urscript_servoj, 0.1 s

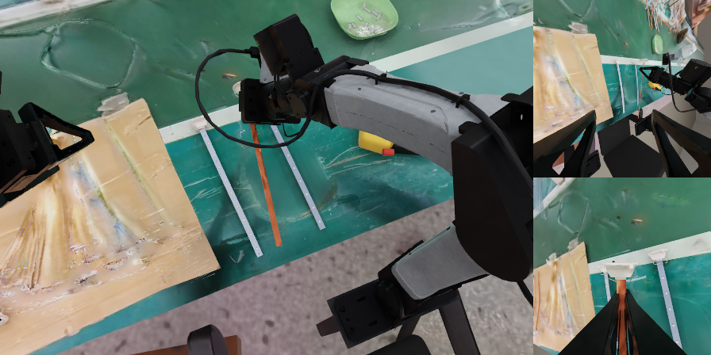R joints 13 90 55 -19 -10 30, 380 -114 106, 53 29 -80, -12 -91 -41, 9. L joints 6 81 84 -74 40 -2, 296 151 268, 31 -61 -73, -10 -78 62, 74. Camera 5 19 695, 37 -18 -91, -37 -93 3
servoj([0.2255, 1.5684, 0.9591, -0.3323, -0.1703, 0.5192]) # right
rq_move(233) # right
servoj([0.0978, 1.4160, 1.4623, -1.2851, 0.6943, -0.0354]) # left
rq_move(63) # left

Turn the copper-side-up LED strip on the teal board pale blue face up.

servoj([0.1158, 1.4587, 0.8354, -0.1493, -0.5065, 0.6749]) # right
rq_move(255) # right
servoj([0.0295, 1.4263, 1.2945, -1.0651, 0.9962, -0.2297]) # left
rq_move(77) # left
